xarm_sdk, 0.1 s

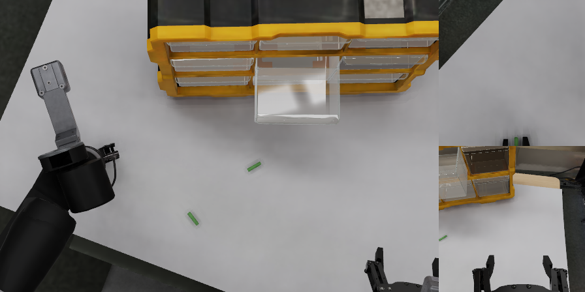R 251 -214 172, 79 13 -60, 16 -99 -1, 70. L 255 279 13, 19 17 -97, 64 -77 -1, 21. Camera 166 27 1127, 16 6 -99, 34 -94 0
right.set_servo_cartesian([251.4, -214.2, 172.2, -179.2, -53.2, 8.6])
right.set_gripper_position(850)
left.set_servo_cartesian([255.2, 279.4, 12.5, -179.5, -14.7, 39.9])
left.set_gripper_position(257)

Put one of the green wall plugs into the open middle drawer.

left.set_servo_cartesian([256.1, 279.2, 10.4, -179.8, -14.8, 39.8])
left.set_gripper_position(260)
